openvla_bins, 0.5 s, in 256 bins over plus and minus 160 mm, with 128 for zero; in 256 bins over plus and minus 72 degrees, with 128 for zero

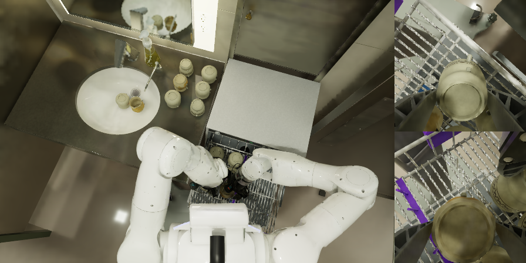R 135 268 1204, -34 52 78, -61 -75 24, 64. L 49 235 1213, -1 32 95, -39 -88 29, 54. Camera 1135, -1 -31 -95

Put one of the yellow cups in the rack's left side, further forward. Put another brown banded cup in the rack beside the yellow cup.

128 128 128 128 128 128 229 127 127 129 128 127 127 198
